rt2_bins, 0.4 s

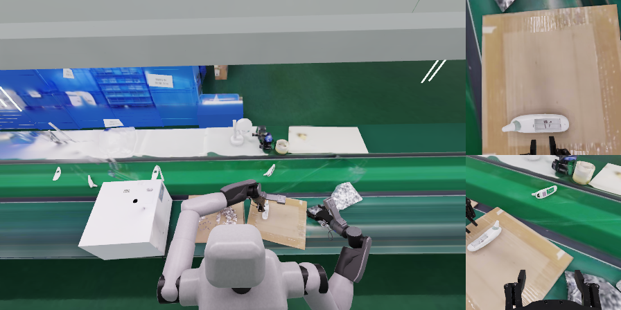R 365 -433 173, 77 29 -57, 38 -93 3, 70. L 436 -174 77, 5 -31 -95, -96 26 -13, 19. Camera -108 16 1240, 64 -2 -77, -5 -100 -2

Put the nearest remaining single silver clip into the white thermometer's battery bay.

1 128 128 128 128 128 128 0 128 128 128 128 128 128 182
